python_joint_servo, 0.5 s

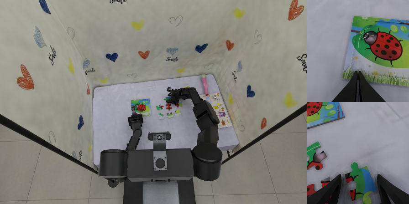R joints -51 16 43 -36 -20 61 21, 570 -101 15, 20 66 -72, 95 -31 -1, 58. L joints 3 -5 -23 99 -1 34 -56, 431 157 19, 72 13 -69, 17 -99 -1, 3. Camera -158 18 1271, 49 0 -87, -4 -100 -2
right.servo_j([-0.897, 0.275, 0.752, -0.629, -0.354, 1.061, 0.365])
right.gripper.move(0.058)
left.servo_j([0.056, -0.093, -0.405, 1.734, -0.022, 0.592, -0.978])
left.gripper.move(0.003)

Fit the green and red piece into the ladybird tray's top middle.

right.servo_j([-0.899, 0.267, 0.754, -0.620, -0.336, 1.061, 0.357])
left.servo_j([0.060, -0.083, -0.403, 1.723, -0.016, 0.593, -0.983])
left.gripper.move(0.002)
